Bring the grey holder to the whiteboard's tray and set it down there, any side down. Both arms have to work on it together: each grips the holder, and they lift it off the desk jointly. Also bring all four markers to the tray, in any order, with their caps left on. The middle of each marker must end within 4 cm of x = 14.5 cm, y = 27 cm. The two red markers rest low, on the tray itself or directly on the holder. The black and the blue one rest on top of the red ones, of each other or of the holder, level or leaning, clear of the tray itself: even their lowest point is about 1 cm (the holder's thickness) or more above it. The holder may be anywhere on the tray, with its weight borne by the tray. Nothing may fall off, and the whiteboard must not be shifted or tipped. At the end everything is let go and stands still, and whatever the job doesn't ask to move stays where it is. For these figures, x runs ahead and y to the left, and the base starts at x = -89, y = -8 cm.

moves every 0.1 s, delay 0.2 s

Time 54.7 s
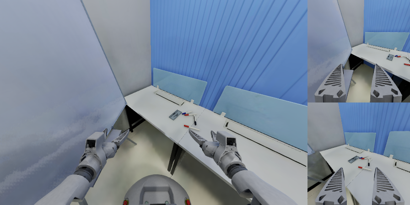C535 R569615334503542591600504495117e549575174 L447611334503536593600503496118e437570169 E500536

R500500519 L516503517500503501500
R499500519499503501500 L514503517500503501500
R499505523497504501500 L521508521499505501500
R499504528497504501500e495533548 L525507526500505501500
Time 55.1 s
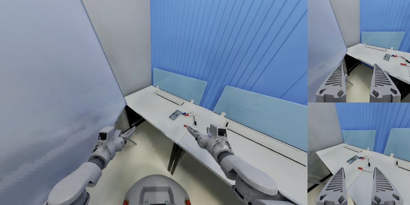C535 R568617343507546589599505490113e548589188 L456613342509537592599502489114e434583180 E500536

R500500519e500521532 L515503517500503501500
R496501519498502501493 L514504517500503501494
R496506523496503501493 L521507521499504500494
R496504528497504501500 L524507526499505500500
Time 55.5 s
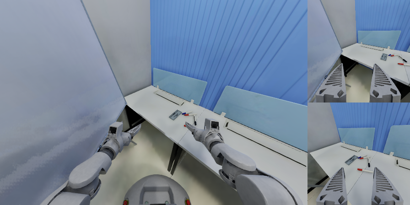C535 R568620351511550586599505485109e545598202 L464616350514538591599503483111e432592191 E500536

R499500519499503501500 L514503517500503501500
R499502518498502501500 L515504517500503501500
R500507522496504501500 L522509520499505500500
R499506527496505501500 L525508525500505501500
